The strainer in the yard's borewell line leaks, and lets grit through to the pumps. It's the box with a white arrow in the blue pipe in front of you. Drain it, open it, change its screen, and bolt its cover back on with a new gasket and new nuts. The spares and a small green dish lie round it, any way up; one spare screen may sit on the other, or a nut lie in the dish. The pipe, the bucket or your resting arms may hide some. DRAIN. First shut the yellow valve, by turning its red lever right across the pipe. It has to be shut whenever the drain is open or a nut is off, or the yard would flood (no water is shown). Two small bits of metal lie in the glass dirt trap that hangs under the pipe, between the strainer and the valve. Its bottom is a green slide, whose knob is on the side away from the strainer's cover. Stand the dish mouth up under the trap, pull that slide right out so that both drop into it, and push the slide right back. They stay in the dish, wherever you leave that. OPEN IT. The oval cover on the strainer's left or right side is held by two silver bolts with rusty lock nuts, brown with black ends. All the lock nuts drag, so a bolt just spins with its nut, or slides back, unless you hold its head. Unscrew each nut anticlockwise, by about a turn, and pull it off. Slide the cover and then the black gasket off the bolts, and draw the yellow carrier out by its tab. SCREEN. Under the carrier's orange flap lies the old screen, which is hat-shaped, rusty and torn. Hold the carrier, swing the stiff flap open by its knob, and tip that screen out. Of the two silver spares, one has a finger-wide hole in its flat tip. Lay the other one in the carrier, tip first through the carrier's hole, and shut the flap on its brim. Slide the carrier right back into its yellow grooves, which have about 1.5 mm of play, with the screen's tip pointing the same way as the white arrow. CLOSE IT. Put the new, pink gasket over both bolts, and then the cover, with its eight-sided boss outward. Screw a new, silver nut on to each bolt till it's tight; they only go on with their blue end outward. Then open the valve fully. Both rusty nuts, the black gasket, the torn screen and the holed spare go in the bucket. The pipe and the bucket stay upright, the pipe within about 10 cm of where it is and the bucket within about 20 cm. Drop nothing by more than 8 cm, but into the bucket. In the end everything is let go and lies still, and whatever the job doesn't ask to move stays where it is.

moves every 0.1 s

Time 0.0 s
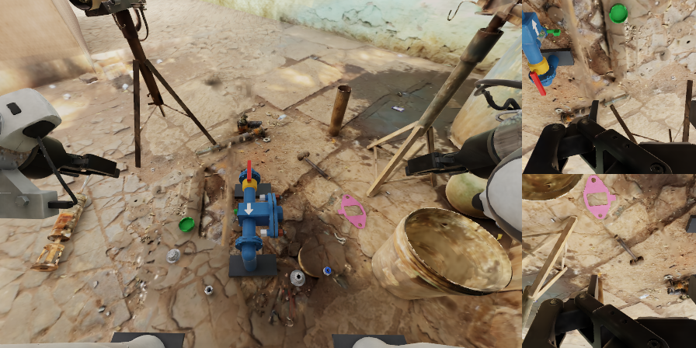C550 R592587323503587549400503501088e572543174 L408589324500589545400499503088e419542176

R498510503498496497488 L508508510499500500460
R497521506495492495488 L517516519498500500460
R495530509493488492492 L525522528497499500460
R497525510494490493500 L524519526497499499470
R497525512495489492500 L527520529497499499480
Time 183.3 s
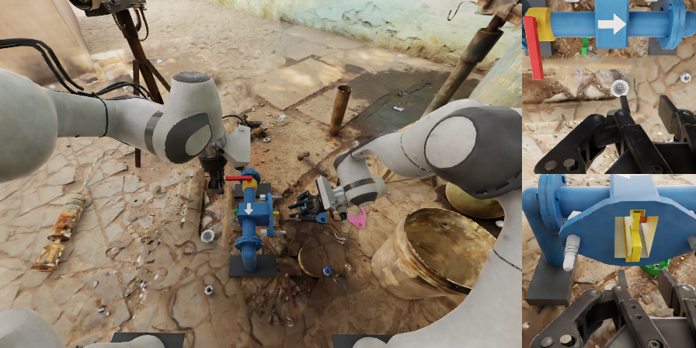C550 R530685353413549498498501600037e587548298 L468631344500600500503500400036e422517245

R502502501
R502499500
R501498499
R500497499
R500497499
R500497499
R500497499
R500497499
R500497499
R500497499
R490500498500499500500
R480504497
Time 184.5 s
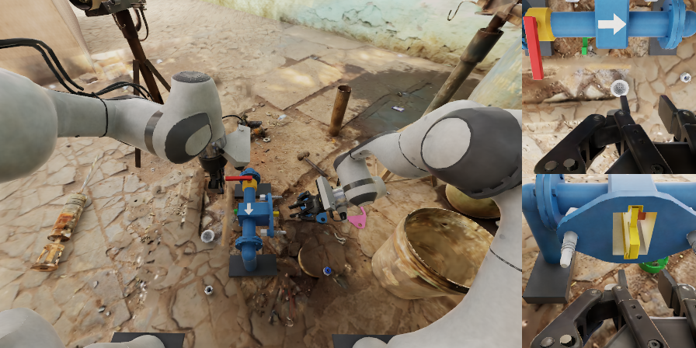C550 R529686353413549498498500600037e586548299 L468631344500600500503500400036e422517245

R472507497
R467510496501500499500
R468512497
R471512496
R474511497
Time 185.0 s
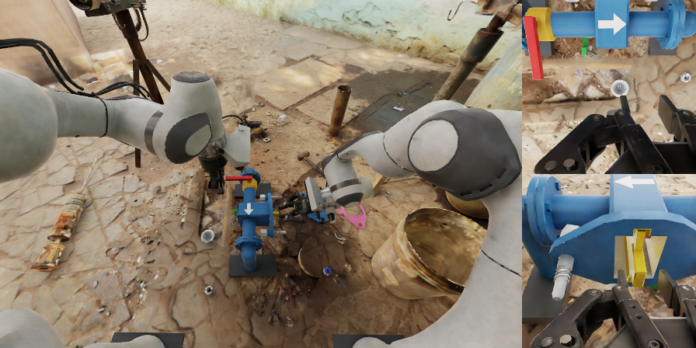C550 R518687352413549497497500600037e581549299 L468631344500600500503500400036e422517245

R476510498
R479509499500500499487
R481509499500500499487
R483509500500500499490
R483508501
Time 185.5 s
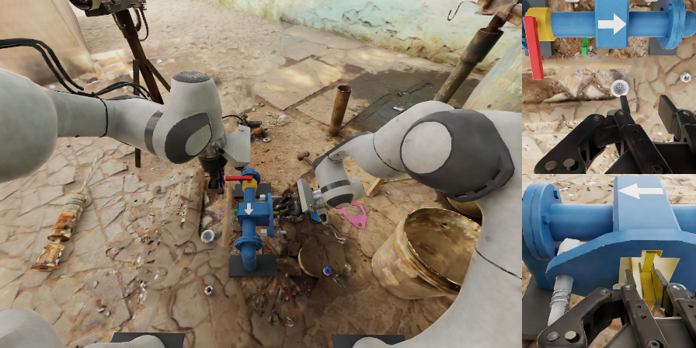C550 R511687351413550497496500600023e579549300 L468631344500600500503500400036e422517245

R488508502
R491508501
R494508500
R495509500
R496508500
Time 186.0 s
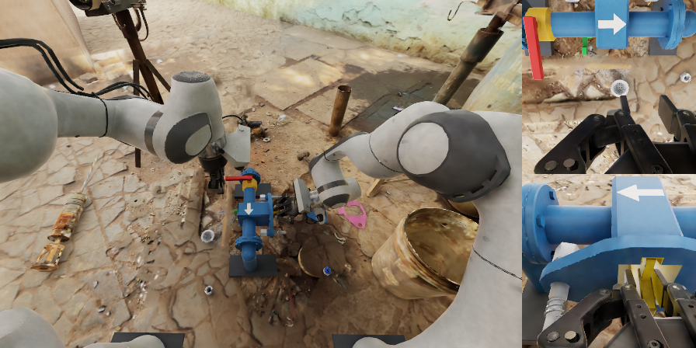C550 R509688352414550497496500600023e578550301 L468631344500600500503500400036e422517245

R498505500
R500502500500501501476
R502500500500501501476
R502499501500501500480
R502498500500500500486
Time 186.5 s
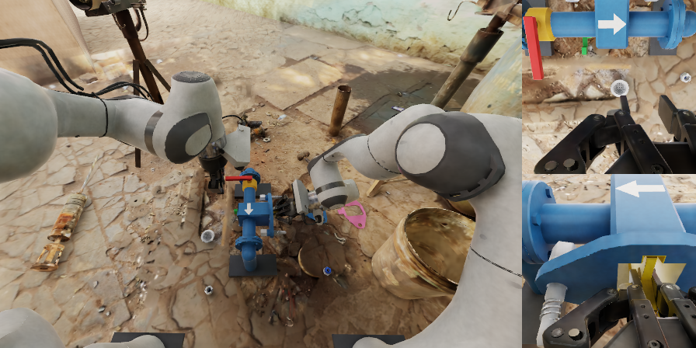C550 R508690352413550497497500600013e578551302 L468631344500600500503500400036e422517245

R502498500500500500486
R502498500500500500487
R502498500
R502498500
R502498500
R502498500
R507498500
R512497500
R517497500
R521497500
R525497499
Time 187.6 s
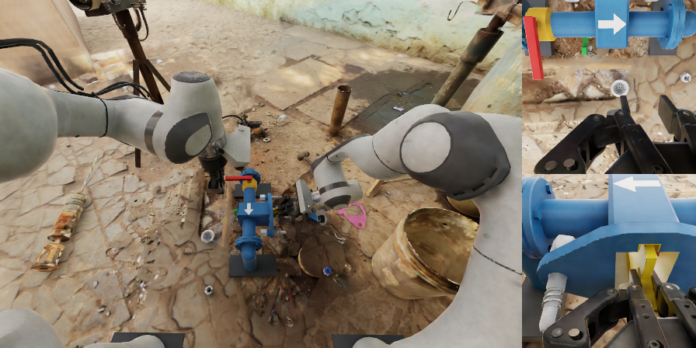C550 R511690352413550498498500600013e581551301 L468631344500600500503500400036e422517245

R528497499
R531497499
R532496499
R532496499
R531496498
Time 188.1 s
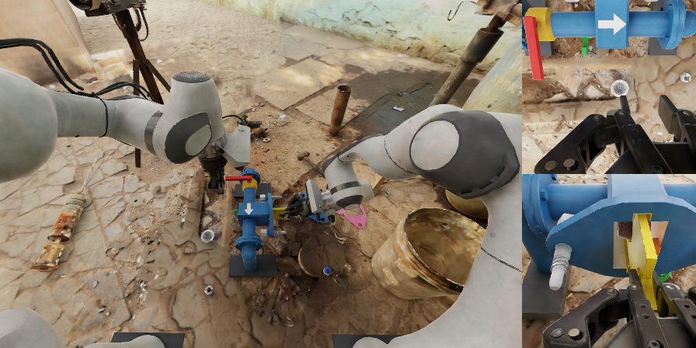C550 R521690353413550499499500600013e585551301 L468631344500600500503500400036e422517245

R530495498
R530495498
R530495498
R530494498
R528494498
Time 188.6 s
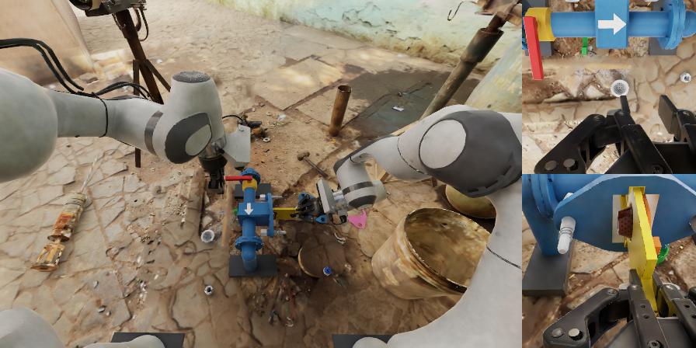C550 R533691353414551500500500600013e588551300 L468631344500600500503500400036e422517245

R527493499
R525492499500497501490
R524492499500497502490
R522491499500497502490
R519491499500497502490
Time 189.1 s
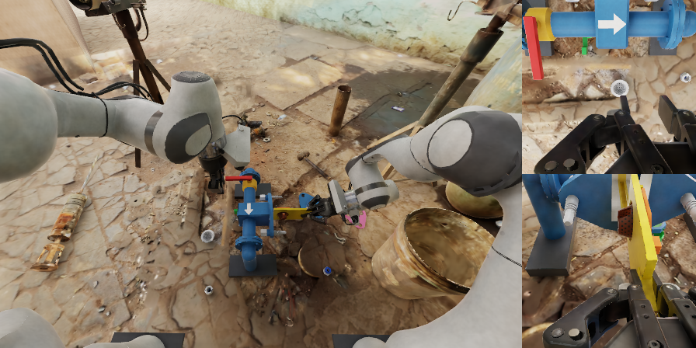C550 R544691353415552500500500600013e592551299 L468631344500600500503500400036e422517245

R515490499500497502490
R508490499500496503490
R505490498500496503490
R504491498500496503490
R505491498499497503490
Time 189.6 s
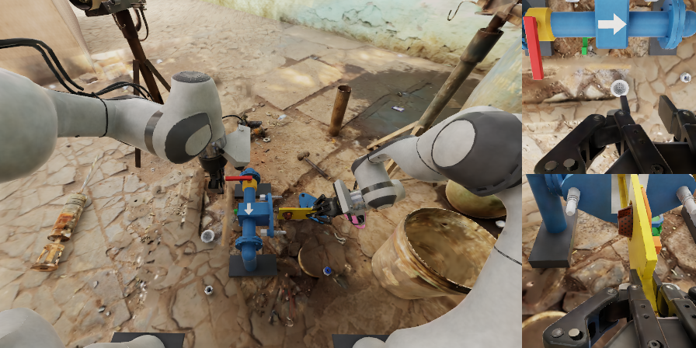C550 R548691353415552500500499600013e594551299 L468631344500600500503500400036e422517245

R506491499499497503490
R507491499499497503490
R506492499499497503490
R502492499499497503490
R499492499499497503490
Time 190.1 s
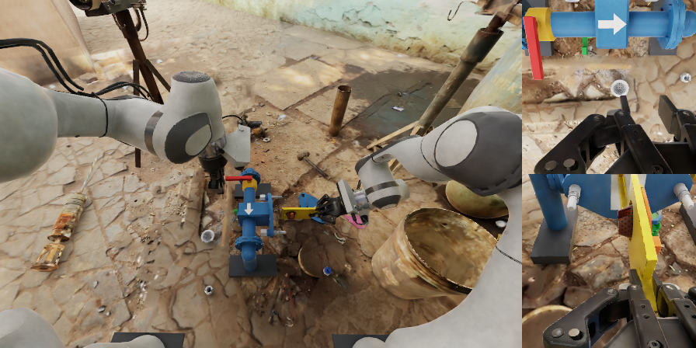C550 R551691353415552500500499600013e595551298 L468631344500600500503500400036e422517245

R497493498499497503490
R497493498499497502490
R497493498499497502490
R498494499499497502490
R499496500
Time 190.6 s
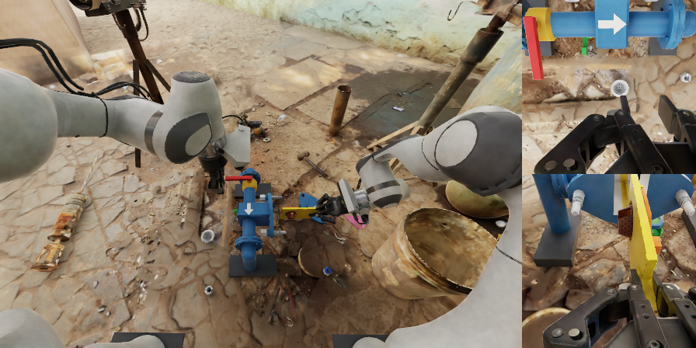C550 R551689353413550498498499600013e595551298 L468631344500600500503500400036e422517245

hold
hold
R498501500
R498501499
hold
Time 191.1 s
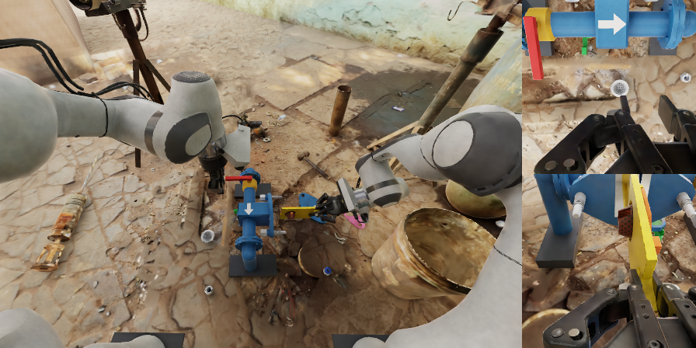C550 R550689353413550497497500600013e594551299 L468631344500600500503500400036e422517245

hold
hold
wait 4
R501486500 L512498506500498500500
R502471500 L524497511500496500500
R503456500 L536496517501495500500
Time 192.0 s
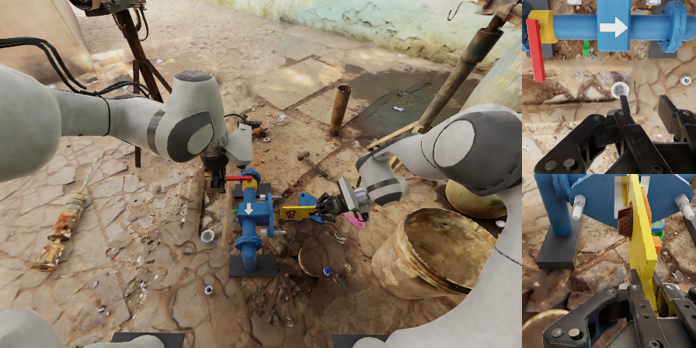C550 R551686354413550497497501600013e594549298 L471630345500600501505501400036e423517246

R503459499 L531497515500496500500
R504454496 L534498517500495501500
R504452493 L535497518499495501500
R504448491 L540496520499494501500
R503459492 L531496515499495501500
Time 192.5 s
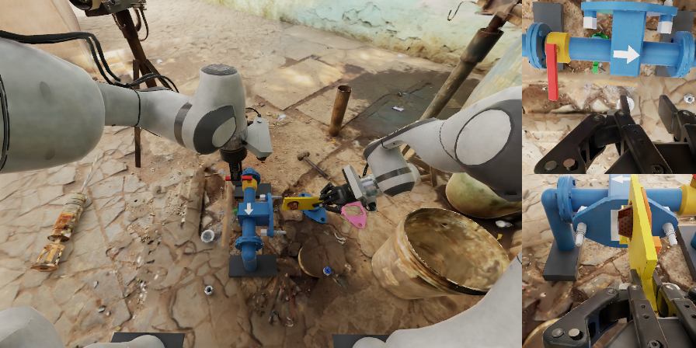C550 R552672355413550497496500600013e592541290 L483629351501600503509502400036e429518252

R502458493503501500490 L533496516498495501500
R500456493505501500490 L535495517498494501500
R499455493505500500490 L538494518498494502500
R495462495510500501490 L542494519498493502500
R492471497514500502490 L545494520497493502500
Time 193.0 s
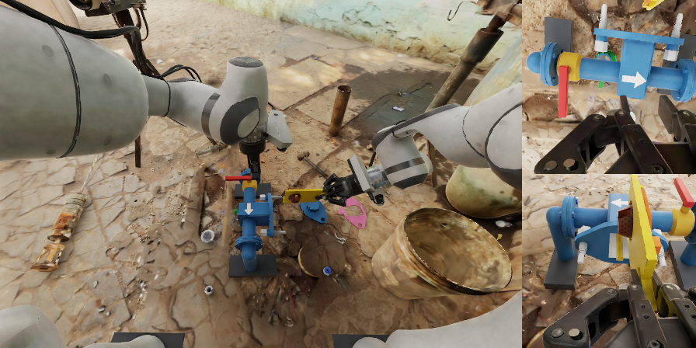C550 R552659355413550498495496600013e589533283 L495628356501600503515503401036e435521258

R489480498517500502490 L543495520497493502500
R483485500521500504490 L530497516498495502500
R479488503525500504490 L517498510498497502500
R478490506528500503490 L507498505498498502500
R479491507529501502490 L502497501498498501500
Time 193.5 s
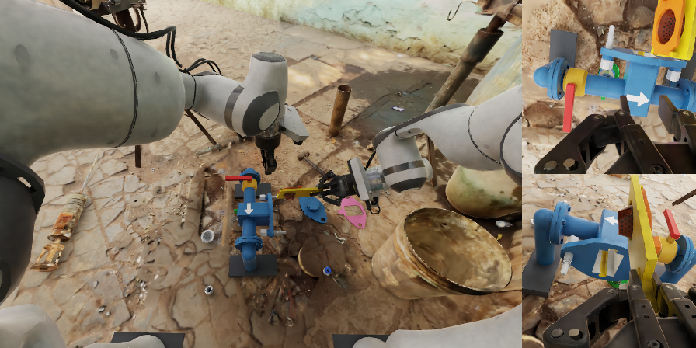C550 R545653355410544507493469595013e587530279 L505628362501600502519502402036e442524265

R480492507529501502490 L500495499
R481493507529501502490 L500495499
R481494508529501501490 L500496499
R482496508530502501490
R481498509529502501490
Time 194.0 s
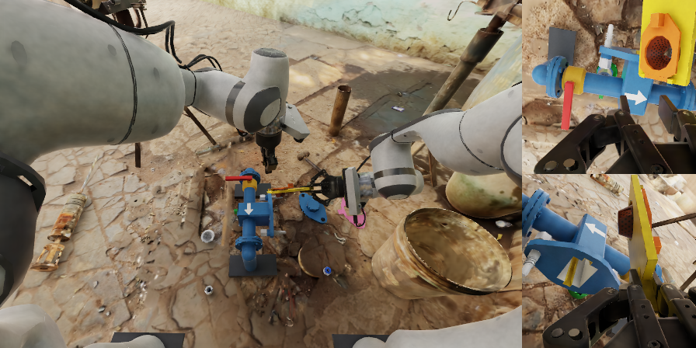C550 R536651358408534519493438578013e586530278 L505626361500600501521501402036e442525265

R481500508529501501490
R481501509529501501490
R481502510529501502490
R480502510528501503490
R479502510528501504490
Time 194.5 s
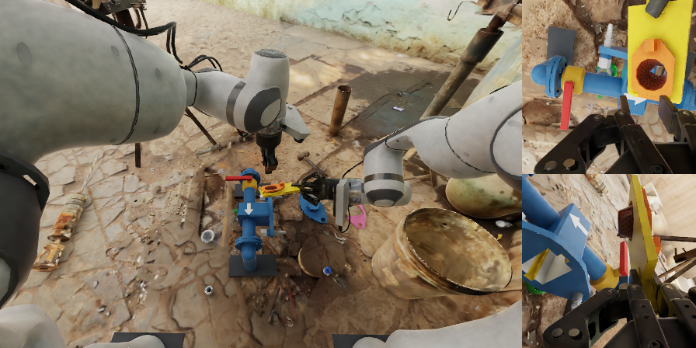C550 R528650359407524526493415553013e586532281 L505627361500600501521501402036e442525265

R479501510528500505490
R479501511529500505490
R480501513527501505490
R483501514524501504490
R485501514521502504490
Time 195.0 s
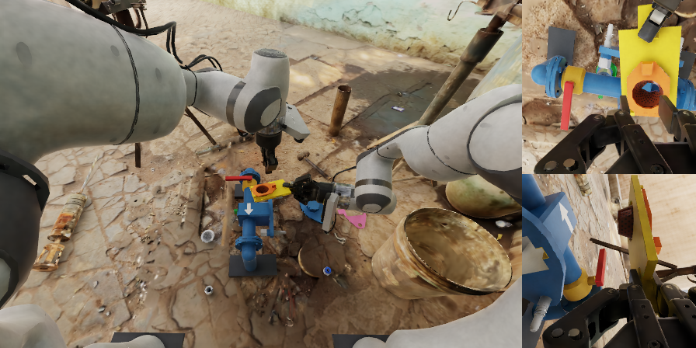C550 R521650360405512528496404526013e587536287 L505627361500600501521501402036e442525265

R491500513515502503490
R492500512513503503490
R492499511512503503490
R491499510513503503490
R490500510513502503490
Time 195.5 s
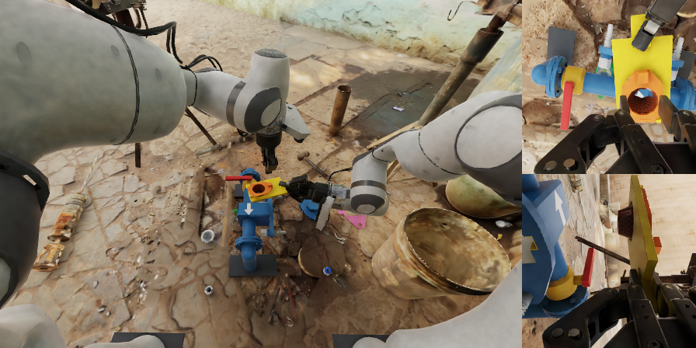C550 R517650362404504528498400509013e588540291 L506627361500600501521501402036e442525265

R490500510513502502490
R493501510510503502490
R496501509506503502490
R497500508504503502490
R498500507503503501490
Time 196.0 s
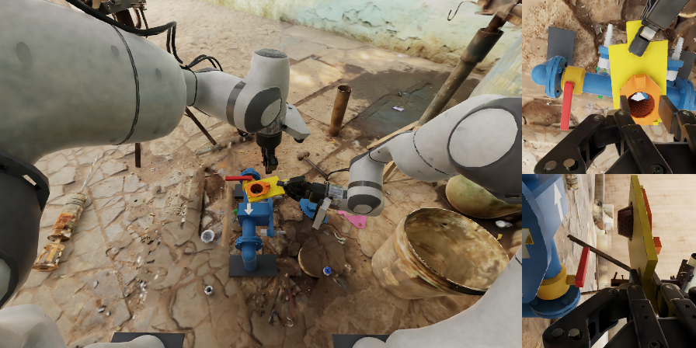C550 R515650363404501528499400502013e588542293 L506627361500600501521501402036e442525265

R499500507503503501490
R499500506503503501490
R499500505502503501490
R499500503
R500500502
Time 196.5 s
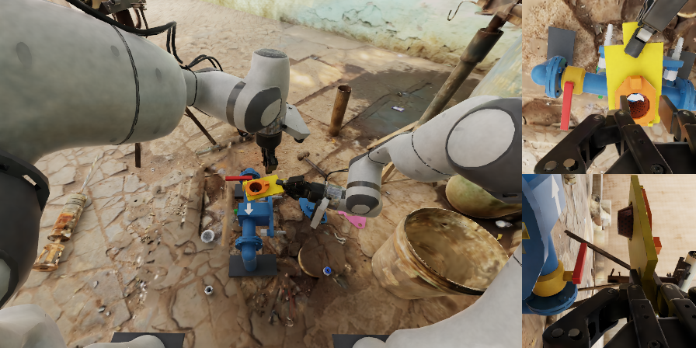C550 R514650364405500530500400500013e588542293 L506627361500600501521501402036e442525265

hold
R502500501
hold
hold
hold
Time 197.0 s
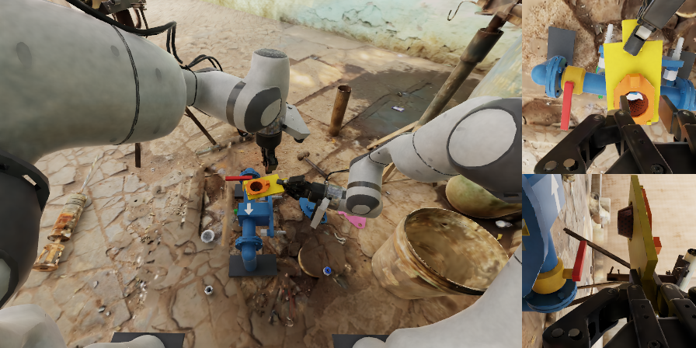C550 R515650364405499531501400499013e589543293 L506627361500600501521501402036e443525265

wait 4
L499515500500498499500
L500530499501496498500
L500531499501496498500
L500540499501496498500
L500544499501495497500
L501543500501496497500
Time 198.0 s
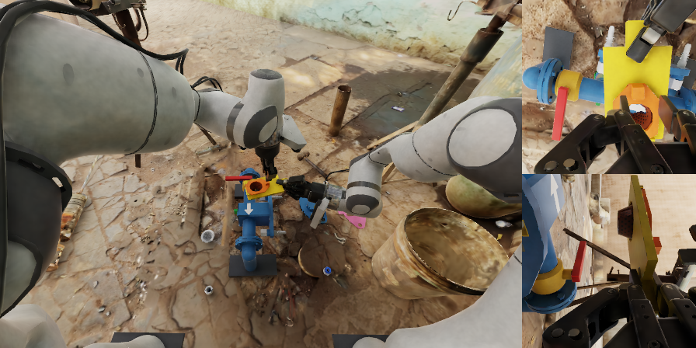C550 R515650364405499531501400499013e589543293 L506638361503600502525501403036e444526267

L500540500500497498500
L500527500
L500515501
L500507502
L500503501
